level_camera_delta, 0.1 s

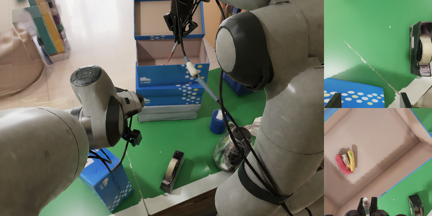R 61 559 784, -4 100 -5, 81 0 -59, 9. L -123 704 435, 11 98 15, 91 -4 -41, 70. Camera 1003, 0 78 63, 100 0 0

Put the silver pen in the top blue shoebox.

R483508527494517504491 L531539492502503495499
